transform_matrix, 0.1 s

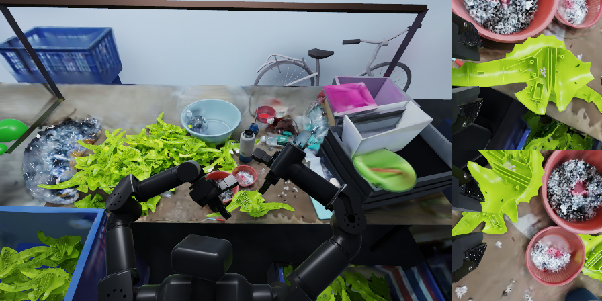R 490 -244 145, 14 20 -97, 83 -56 1, 28. L 396 -62 105, 17 -35 -92, -89 -46 2, 34. Camera -126 -47 1074, 68 -1 -74, 0 -100 1
right matrix: 0.539 0.830 0.144 0.490 0.804 -0.558 0.204 -0.244 0.250 0.006 -0.968 0.145; gripper: 0.028
left matrix: 0.425 -0.890 0.166 0.396 -0.816 -0.456 -0.354 -0.062 0.391 0.015 -0.920 0.105; gripper: 0.034

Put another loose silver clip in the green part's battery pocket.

right matrix: 0.555 0.825 0.102 0.512 0.811 -0.565 0.154 -0.291 0.185 -0.003 -0.983 0.129
left matrix: 0.425 -0.889 0.167 0.396 -0.816 -0.457 -0.354 -0.061 0.391 0.014 -0.920 0.105; gripper: 0.018
